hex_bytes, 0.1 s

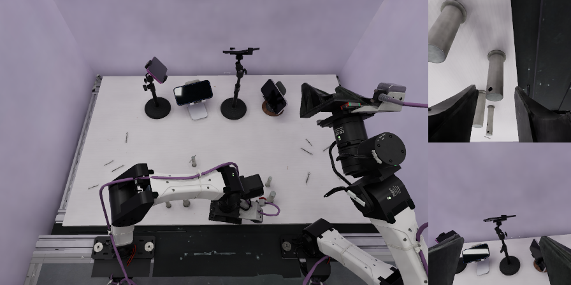R 246 464 423, -11 -28 96, 93 30 19, 87. L 4 897 282, 1 100 0, -13 0 -99, 42. Camera 960, 0 85 52, 100 0 0

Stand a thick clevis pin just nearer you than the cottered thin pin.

800800800800800800000800800800800800800849
